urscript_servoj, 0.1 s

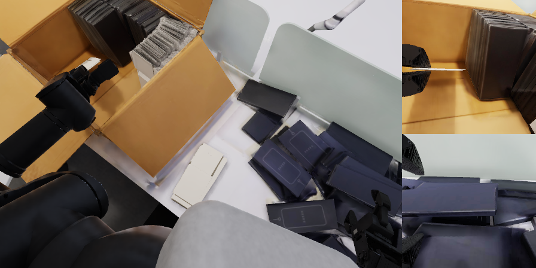R joints 15 -20 -6 -115 -111 0 -46, 475 -315 124, 74 6 -67, -67 -6 -74, 92. L joints 37 47 28 -117 4 66 1, 294 706 153, 42 67 -61, -9 -64 -76, 2. Camera 132 63 900, 27 20 -94, 59 -81 0
servoj([0.2621, -0.3528, -0.1007, -2.0142, -1.9357, 0.0076, -0.8105]) # right
rq_move(0) # right
servoj([0.6536, 0.8129, 0.4972, -2.0478, 0.0662, 1.1441, 0.0195]) # left
rq_move(249) # left

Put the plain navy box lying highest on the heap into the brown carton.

rq_move(9) # right
servoj([0.6533, 0.8129, 0.4972, -2.0476, 0.0654, 1.1438, 0.0196]) # left
rq_move(255) # left
